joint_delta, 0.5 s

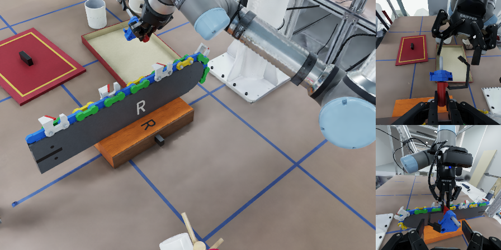R joints 34 -90 116 -9 103 10, 372 -182 316, 31 85 -43, 95 -29 12, 87. L joints -34 -144 -95 -105 -123 13, 414 -106 280, -3 -50 -87, -100 6 0, 20. Camera 936 621 904, -47 -46 -75, -75 66 7

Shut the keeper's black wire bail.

R498521482497503500490 L500500500500500500480
